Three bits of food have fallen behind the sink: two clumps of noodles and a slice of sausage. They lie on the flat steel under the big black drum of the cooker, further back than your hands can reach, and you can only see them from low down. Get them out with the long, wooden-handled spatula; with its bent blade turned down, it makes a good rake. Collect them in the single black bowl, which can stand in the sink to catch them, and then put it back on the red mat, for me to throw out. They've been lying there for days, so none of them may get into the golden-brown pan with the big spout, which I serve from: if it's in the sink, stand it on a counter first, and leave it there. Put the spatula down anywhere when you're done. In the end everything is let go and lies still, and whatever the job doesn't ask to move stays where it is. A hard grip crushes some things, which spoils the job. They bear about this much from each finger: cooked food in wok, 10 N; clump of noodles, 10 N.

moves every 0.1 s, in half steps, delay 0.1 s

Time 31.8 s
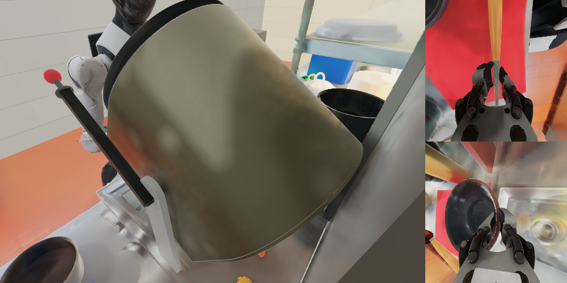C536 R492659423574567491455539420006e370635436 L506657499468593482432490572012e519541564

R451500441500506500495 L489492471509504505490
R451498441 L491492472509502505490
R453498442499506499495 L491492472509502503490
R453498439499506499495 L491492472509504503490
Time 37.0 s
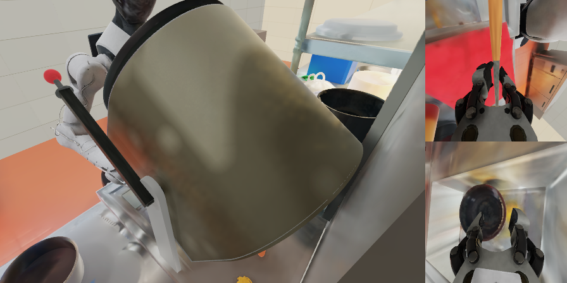C536 R456681383574565482448538423057e344629437 L493648469451586518444454569012e518551522

R484450526470484488500
R488470530469482490500
R491472527467482488500
R491472527467482488500
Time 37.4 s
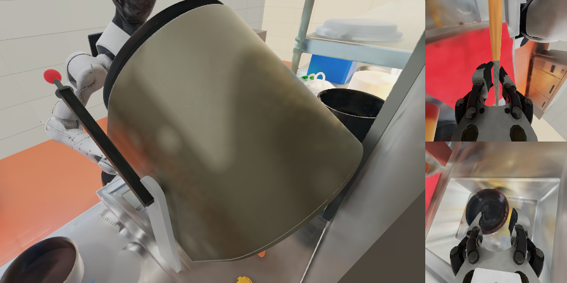C536 R454669387582553478460524411057e334624440 L493648469451586518444454569012e518551522

R491474527467482488500
R492474529468482487500
R492476529468482487500
R491476530469482490500
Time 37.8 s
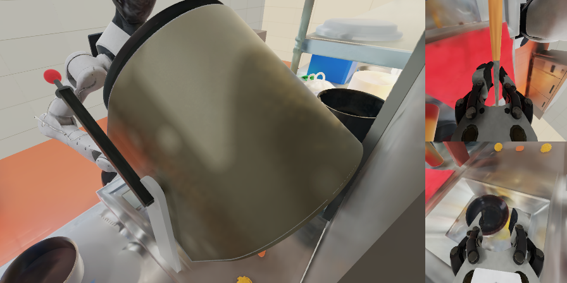C536 R453662392589539477474504404057e328619442 L493648469451586518444454569012e518551522

R493476531469482490500
R493476537469480490500
R491480541469480490500
R490484546469480490500
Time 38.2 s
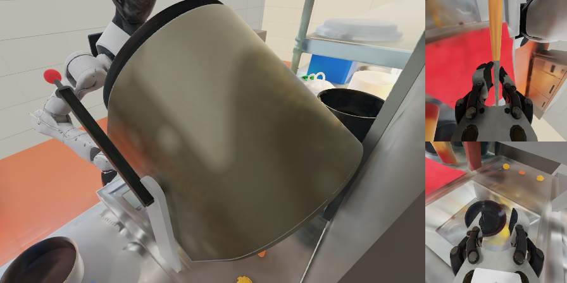C536 R452656397595525481486482403057e324615442 L493648469451586518444454569012e518551522

R487486549467480491500
R485490551469478493500
R485490554470478494500
R483492559469478495500
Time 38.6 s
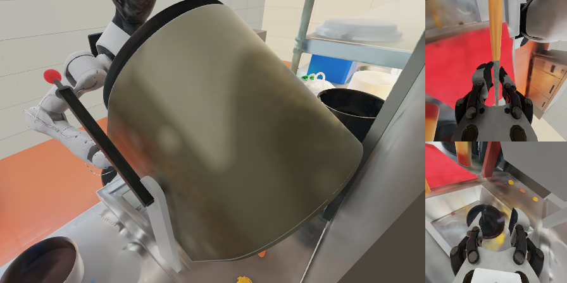C536 R450652407598515491498459409057e320611440 L493648469451586518444454569012e518551522

R484492564469478495500
R482494568469476495500
R481496570469476495500
R481496570469476495500e486480498
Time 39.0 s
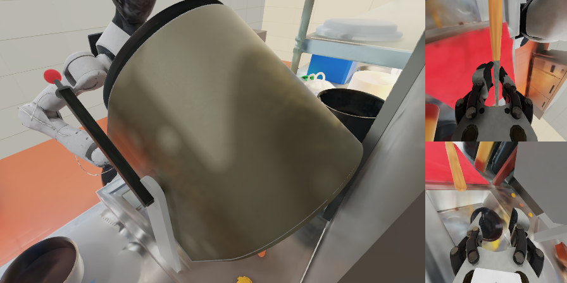C536 R447649419599510503509438422057e317607439 L493648469451586518444454569012e518551522

R481494570469476495500
R482494568469478495500
R481494570469478495500
R494496571473478497500
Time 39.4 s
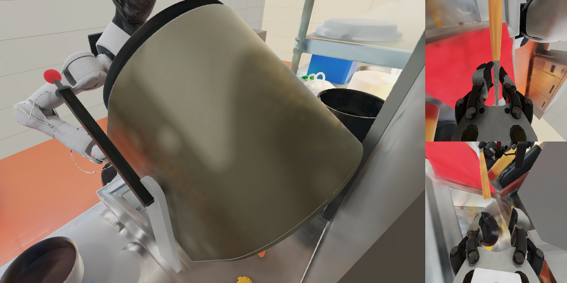C536 R444648432598509517517421441057e316603438 L493648469451586518444454569012e518551522

R506496569476480497500
R536498553484488496500
R558502538491494497500
R572500526
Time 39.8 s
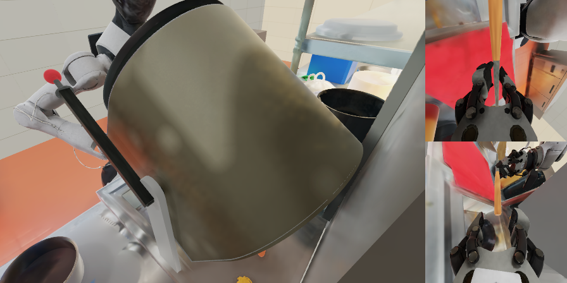C536 R448648445596511527522413456057e317605437 L493648469451586518444454569012e518551522

R573502522
R568502518
R557502515
R547502511
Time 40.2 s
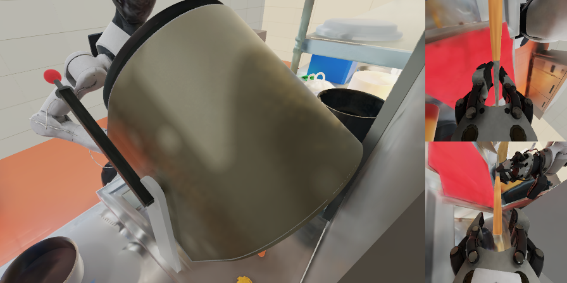C536 R461649449596510527522412457057e325616439 L493648469451586518444454569012e518551522

R527502506
R521502506
R523504508
R523504508
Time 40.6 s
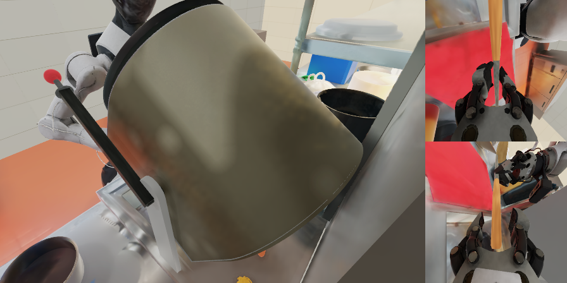C536 R467649450596510527521412457057e330620440 L493648469451586518444454569012e518551522

R519502506
R516504507
R514504505e514508494
R514504505e514508494
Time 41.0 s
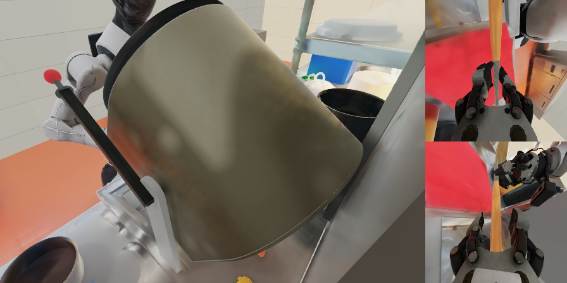C536 R470649452596510527521412457057e333623441 L493648469451586518444454569012e518551522

R514504505
R510504504
R504502501
hold
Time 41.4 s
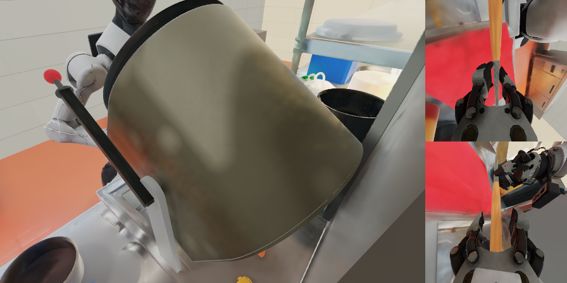C536 R472650452596510527521412457057e335624440 L493648469451586518444454569012e518551522

hold
hold
R499502501500500500460
R499502501500500500460
R500502500500500500460
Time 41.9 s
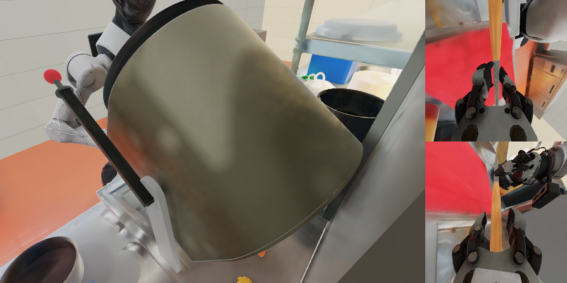C536 R472650452596510527521412457036e335624440 L493648469451586518444454569012e518551522

R499502501500500500474
R500500500500500500478
R500500500500500500478
R500500500500500500478
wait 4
L501502501500500500535
L501502501500500500535
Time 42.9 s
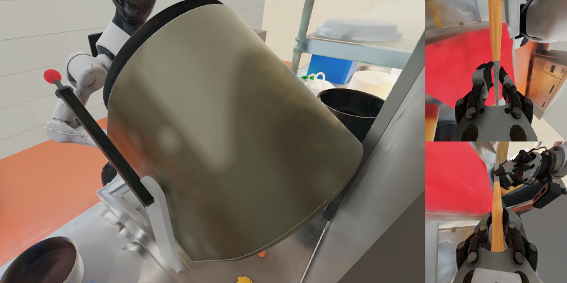C536 R472650452596510527521412457023e335624440 L493648469451586518444454569014e518551522

L499500501500500500528
L500500500500500500510
hold
hold
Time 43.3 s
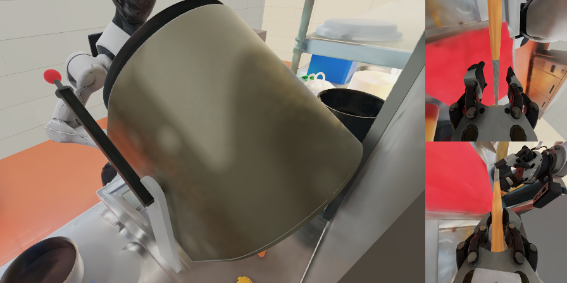C536 R472650452596510527521412457023e335624440 L493648469451586518444454569045e518550522

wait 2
L503470503
L507440507497498500500
L513424507494498497500
L510456507
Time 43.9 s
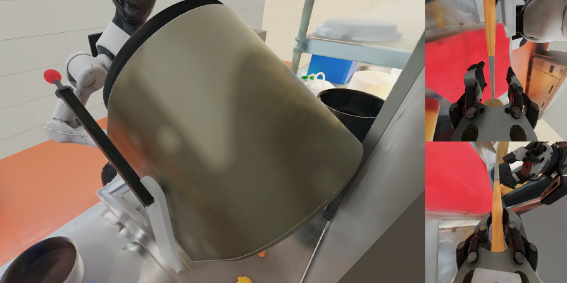C536 R472650452596510527521412457023e335624440 L494641470451586516443455569045e519546525

L499460518494496495500e512486552
L490450534493494493500e514482582
L488434536487494493500
R484500493516502507490 L506446541484492491500
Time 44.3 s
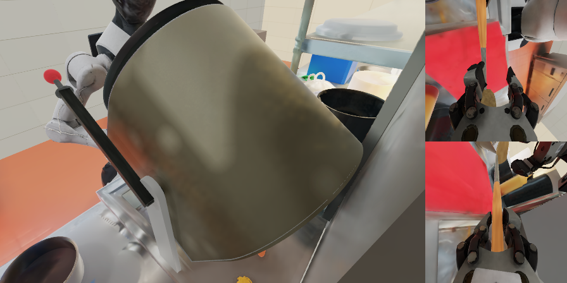C536 R472650452596510527521412457023e334624440 L494632474454588511439460568045e520541537

R468500484530506512490 L523458549481488488500
R458502477534508513490 L536472553480484487500
R458504477536508514490 L541480552480484487500
R457504479534508516490 L544484552480484487500
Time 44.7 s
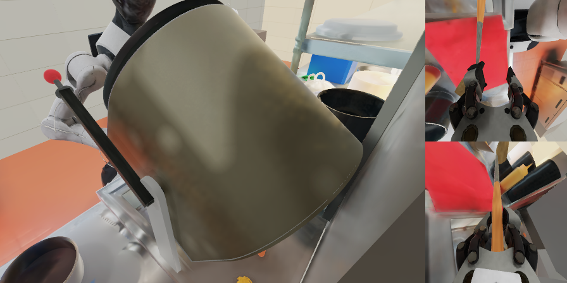C536 R467650449596511526525425438023e330621442 L499624484463593495430475567045e519539559

R458502477533510514490 L544484552480486487500e473542623
R458502477534510516490 L544484552480486487500
R457504479536508514490 L543482551478484485500
R457504479534508513490 L543482551477484487500
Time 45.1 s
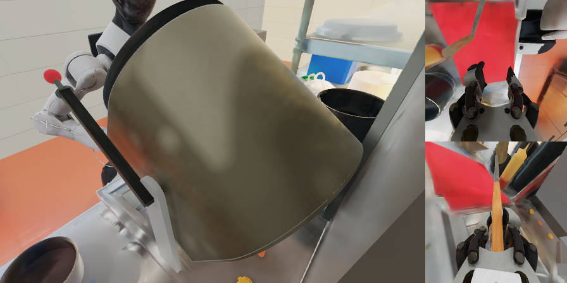C536 R459650445596515523527447419023e324615444 L509622495474594479421492561045e513547583

R457504479533508514490 L543482551477484487500
R461502477534508516490 L546482551480484487500
R464502477534508513490 L544482550478486485500
R465502478536508512490 L547482549478484485500
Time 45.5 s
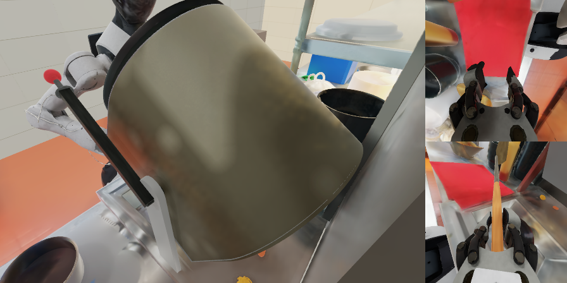C536 R451650441596518521525473407023e318610445 L518618505486592463415508552045e501560601

R468502478536508512490e481474496 L547482549478484485500
R471502478534510510490e484478496 L528488529487490491500
R474502481536508509490 L506494508494496497500
R477502481537508507490
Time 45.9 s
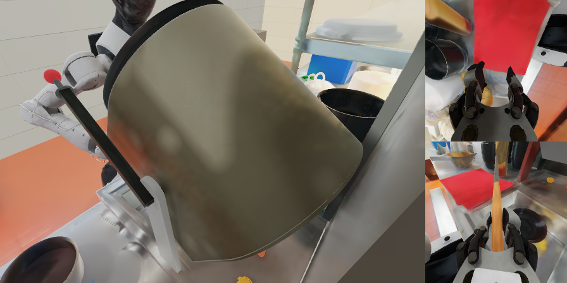C536 R445650436596519520520501402023e315606446 L525616513497588452412520543045e489571610

R481502477536510509490
R485502478534510507490
R487500479536510506490
R489502479537510504490
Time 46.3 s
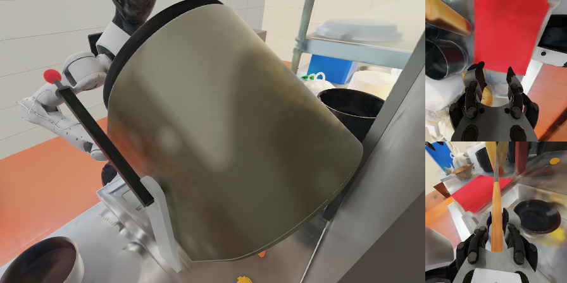C536 R442650432597518518512528405023e314604446 L525616513497588452412521543045e488572610

R492502479535510503490
R497500480535512503490
R499498480535512500490
R502498480535512500490
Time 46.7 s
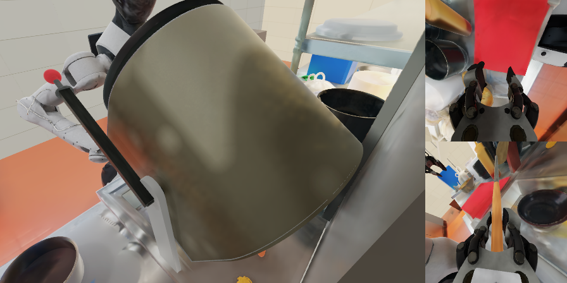C536 R441649428598516514503553415023e314603446 L525616513497588452412521543045e488572610

R506500481535512500490
R511498483535512497490
R511498483535512497490
R511498483535514497490
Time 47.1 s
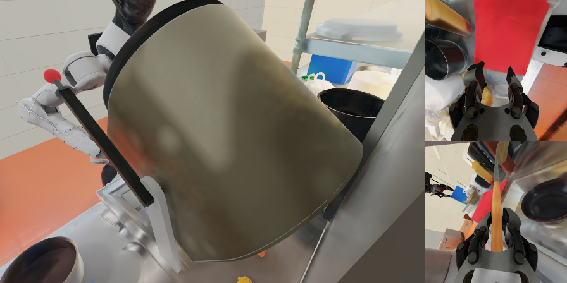C536 R443649425599512508496574433023e314604445 L525616513497588452412521543045e488572610

R512496484535514497490e507514512
R514496483535514497490 Le503488500
R513494480535514497490 Le503488500
R512494481535514497490
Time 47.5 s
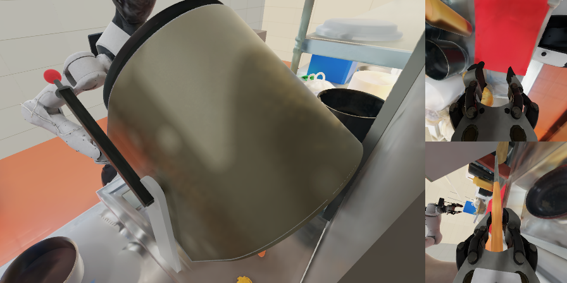C536 R445648421600510500491589456023e316606447 L525616513497587451412521543045e488571610

R512494484535514497490
R514492485537514496490
R515492484535512495490
R525492479534512496490
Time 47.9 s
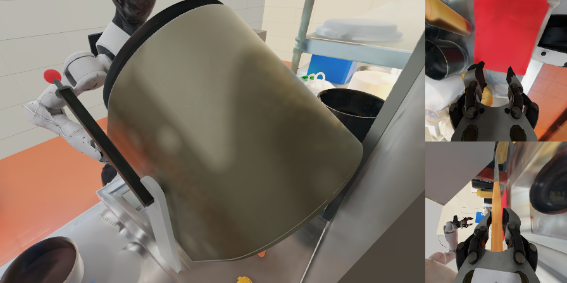C536 R447648417599510492489598482023e317609448 L525616513497588452412521543045e488571610

R536494473532514498490
R551492471524510495490
R563490468515506495490
R570494467506504497490
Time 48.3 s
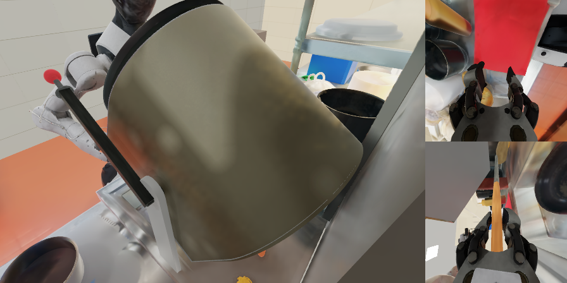C536 R455648412598512486489599505023e322615448 L525616513497588452412521543045e488570610

R571496468501502496490
R570498469
R570498469
R571496471
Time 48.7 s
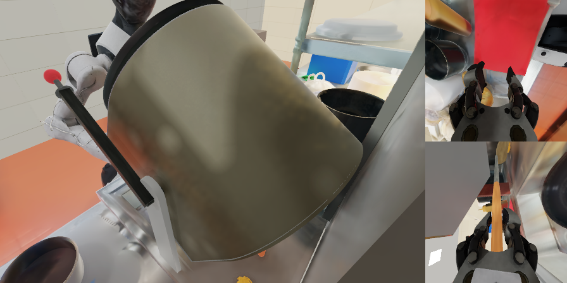C536 R468649407598511485490599507023e334624444 L525616513497588452412521543045e488570610

R571494471
R571494471
R573494472
R574494474e575526488 Le503490500
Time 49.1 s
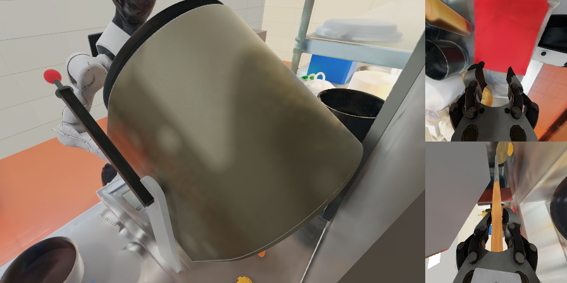C536 R482649401598511485490599507023e346630439 L525616513497588452412521543045e488570610

R574494474 Le503488500
R573492475
R573494475
R545494484
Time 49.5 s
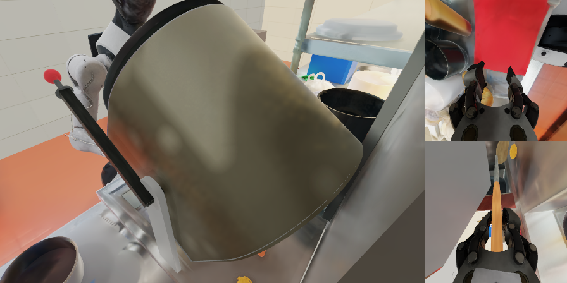C536 R496649397598511485490599507023e360634437 L525616513497588452412521543045e488569610

R541494486
R543498486
R546496486
R528494491
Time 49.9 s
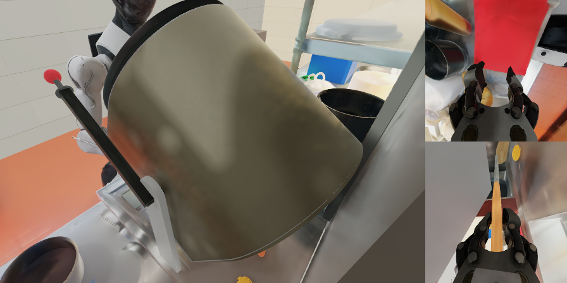C536 R504649394598511485490599507023e369634434 L525616513497588452412521543045e488569610

R520498491503500506490
R520504491505500510490
R521500489504500507490
R517498491503500506490
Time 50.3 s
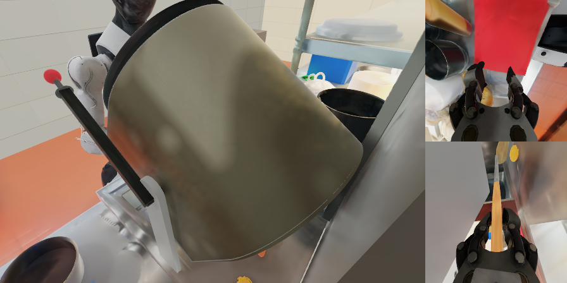C536 R508650392598516485485598510023e373634433 L525616513497588452412521543045e488569610

R515500492503500506490
R515500492502500504490
R515500492502500504490
R512500493503500506490
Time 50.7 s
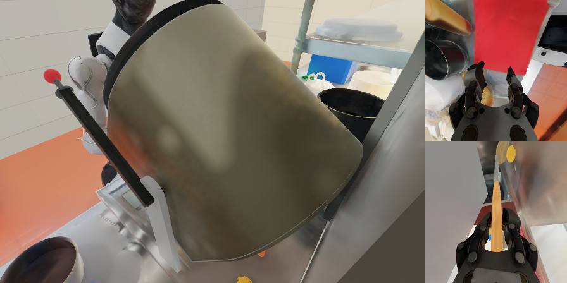C536 R511650391597521486481597512023e377634431 L525616513497588452412521543045e488569610

R512500493
R507502496
R501504499
hold
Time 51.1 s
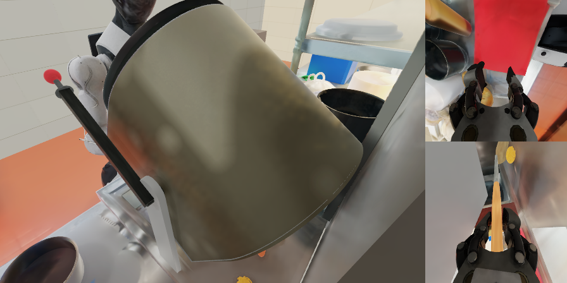C536 R513650390596522486480597514023e379633430 L525616513497588452412521543045e488569610

R500504500
R500504500
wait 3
R473502511504494504490
R446500523507488504490
R427496519504492504490
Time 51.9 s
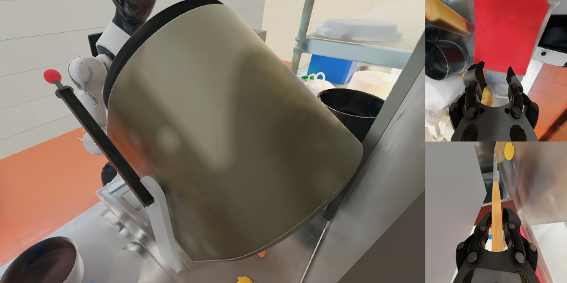C536 R510650392597524490478596515023e376633430 L525616513497588452412521543045e488569610

R424496517
R426494518500500503490
R426494518
R424492517500500503490
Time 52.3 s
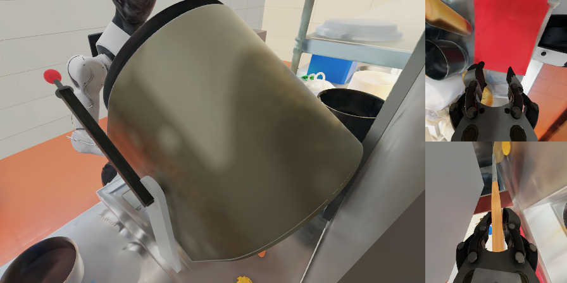C536 R496649397596526493475596516023e362633432 L525616513497588452412521543045e488569610

R426492518502500504490
R426492518
R426494518
R424496519e432478535
